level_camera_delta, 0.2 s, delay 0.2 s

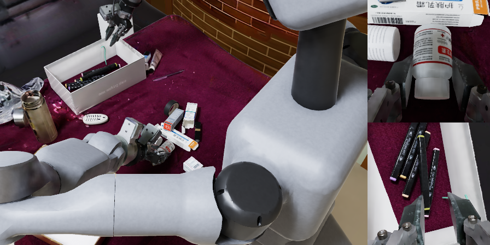R -254 746 1061, -49 87 1, -60 -34 72, 27. L -58 882 692, 44 69 57, 79 0 -61, 35. Camera 899, 0 74 68, 100 0 0

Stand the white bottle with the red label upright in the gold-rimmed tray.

R500500500500500500501 L500457499493501505465
